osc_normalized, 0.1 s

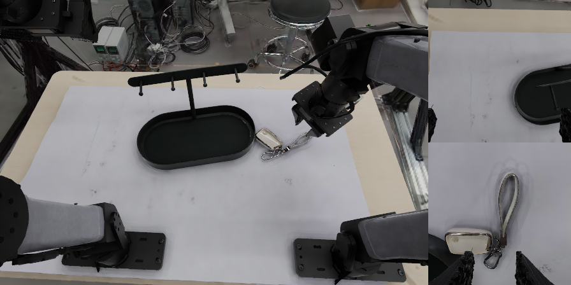R 258 -163 91, 16 9 -98, -77 -62 -18, 33. L 274 275 309, 49 1 -87, 0 -100 -1, 94. Camera -78 11 561, 52 5 -85, 5 -100 -3

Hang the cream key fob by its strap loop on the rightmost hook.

[-0.002, -0.002, -0.020, 0.005, 0.001, -0.010, 0.32, 0.000, 0.000, 0.000, 0.000, 0.000, 0.000, -1.00]
